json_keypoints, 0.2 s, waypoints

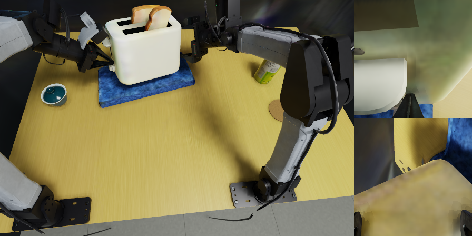R 500 -93 157, 46 75 -47, -57 -15 -80, 91. L 413 142 163, 21 -74 -64, -93 -36 11, 0. Camera -33 -9 617, 45 -9 -89, -9 -99 5
{"right": {"points": [445.0, -183.8, 213.8, 531.7, -84.7, 202.0, 468.1, -101.8, 112.8]}, "left": {"points": [388.3, 230.4, 240.5, 403.7, 138.3, 164.4, 422.3, 145.5, 162.1]}}

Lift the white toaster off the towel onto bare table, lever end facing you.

{"right": {"points": [421.4, -165.3, 230.8, 498.2, -58.3, 221.4, 436.7, -78.7, 132.3]}, "left": {"points": [352.8, 204.8, 294.9, 380.1, 109.4, 226.7, 398.5, 117.2, 226.1]}}
